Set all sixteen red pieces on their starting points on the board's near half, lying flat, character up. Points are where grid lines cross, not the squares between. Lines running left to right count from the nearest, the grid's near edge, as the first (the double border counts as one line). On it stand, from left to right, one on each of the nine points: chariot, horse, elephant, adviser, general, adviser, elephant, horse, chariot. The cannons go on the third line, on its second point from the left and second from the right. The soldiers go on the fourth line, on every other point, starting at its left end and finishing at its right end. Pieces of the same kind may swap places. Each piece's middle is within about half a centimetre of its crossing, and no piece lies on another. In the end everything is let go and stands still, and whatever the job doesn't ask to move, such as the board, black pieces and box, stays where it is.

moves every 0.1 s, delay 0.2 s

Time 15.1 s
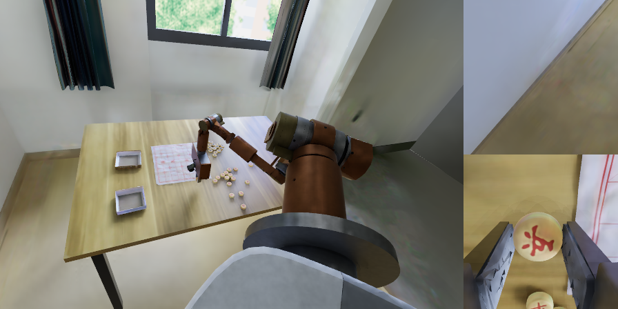C538 R491686433500600499466501594023e565626395 L334715192442576529546501589084e448653128 E438545

R433495523
R436496523
R440497521
R454498514
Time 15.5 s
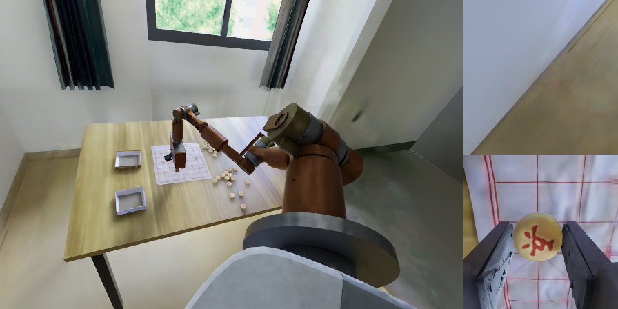C538 R464685443500600500466500594023e537624400 L334715192442576529546501589084e448653128 E438545

R472501508
R486504504
R491506500
R495505500
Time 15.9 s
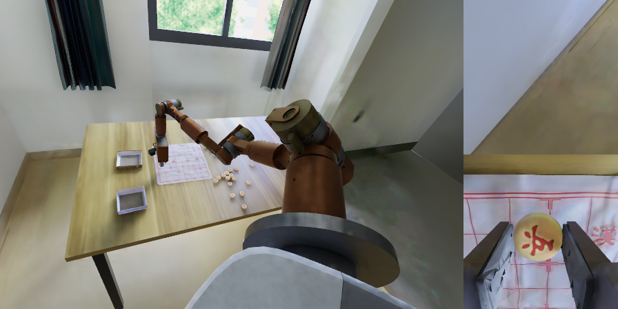C538 R448685448499600500466500594023e518618401 L334715192442576529546501589084e448653128 E438545

R498503500
hold
hold
hold
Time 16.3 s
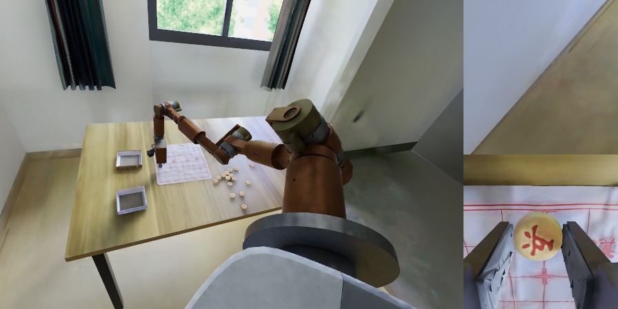C538 R447688449500600500466500594023e516618401 L334715192442576529546501589084e448653128 E438545

hold
R498504500
R496508499
R496508499
R497507500
R498507501
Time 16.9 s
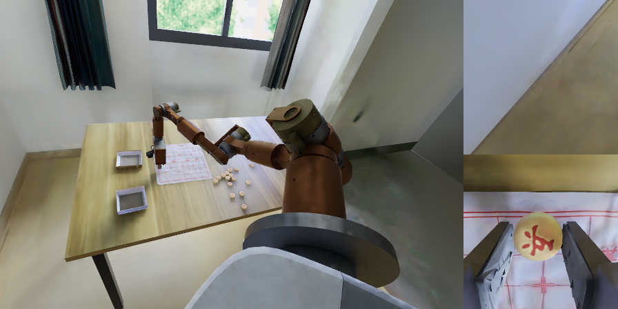C538 R446690449500600500466500594023e515618400 L334715192442576529546501589084e448653128 E438545

R498508501
R499505501500500500514
R500502501500500500510
hold
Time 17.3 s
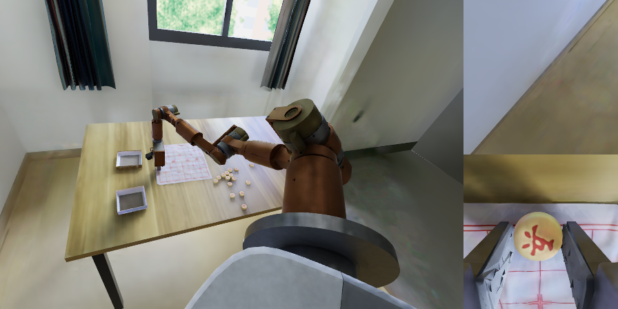C538 R445693449500600500466500594027e513618400 L334715192442576529546501589084e448653128 E438545

hold
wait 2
R500490500
R500481500
R509484498500498500500
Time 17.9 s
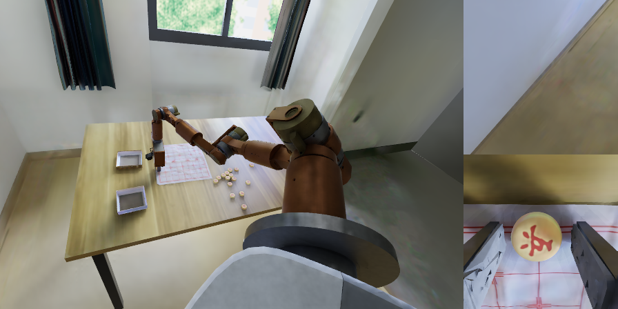C538 R445693449500600499466501594033e514618400 L334715192442576529546501589084e448653128 E438545

R519489498500496500500
R541494495500491500500
R561497493501487500500
R572499492501486500500
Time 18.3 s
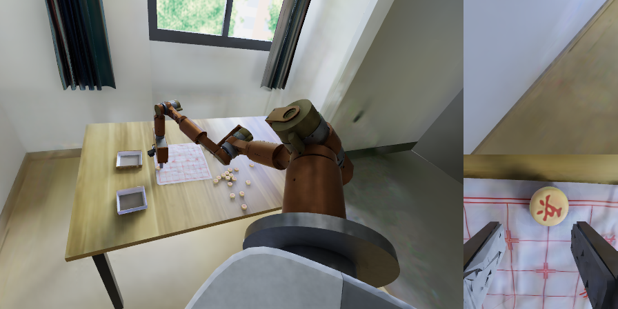C538 R450686448499600500461500592033e521619401 L334715192442576529546501589084e448653128 E438545

R579503491500486499500
R580503491500485499500
R578502491500485499500
R576504491500486498500
